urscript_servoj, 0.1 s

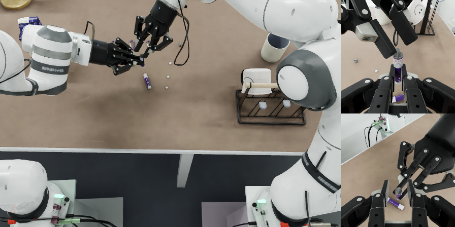R joints 9 26 25 -92 37 99 -116, 424 65 182, -57 50 -65, 66 75 0, 33. L joints 0 -6 -22 -145 -91 121 135, 423 76 132, 6 -91 -41, -100 -7 0, 12. Camera -146 -27 998, 40 0 -91, 2 -100 1
servoj([0.1603, 0.4488, 0.4436, -1.5984, 0.6473, 1.7290, -2.0160]) # right
rq_move(159) # right
servoj([0.0030, -0.1027, -0.3900, -2.5322, -1.5960, 2.1070, 2.3484]) # left
rq_move(220) # left

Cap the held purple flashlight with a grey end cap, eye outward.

servoj([0.1603, 0.4494, 0.4436, -1.5984, 0.6469, 1.7286, -2.0147]) # right
rq_move(161) # right
rq_move(255) # left
